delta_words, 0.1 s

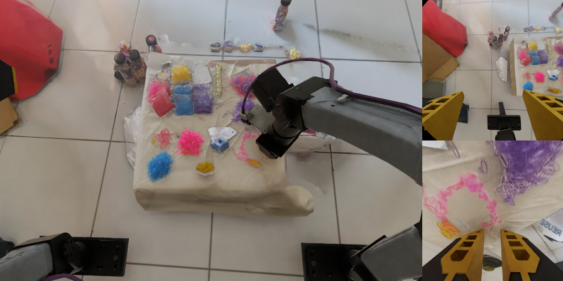R 153 598 181, 2 100 -2, 69 0 73, 21. L -350 298 194, 0 87 50, 100 2 -3, 93. Camera 610, -1 95 31, 100 1 0

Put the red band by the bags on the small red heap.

R right 1 down 2 away 1 tipaway 0 close 21
